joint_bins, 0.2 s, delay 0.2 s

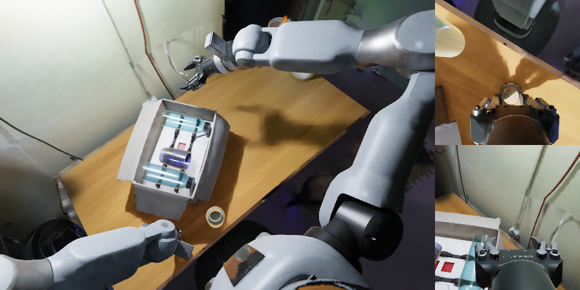R joints -114 -38 65 96 95 -19 -13, 630 -227 323, 62 42 -67, 66 -73 15, 72. L joints 141 64 -61 -127 -16 29 32, 244 134 27, 0 0 -100, -50 87 0, 35. Camera 147 11 963, 30 -25 -92, -63 -77 0

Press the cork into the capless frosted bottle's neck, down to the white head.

130 134 127 128 124 132 114 164 109 119 126 117 125 120 135 0
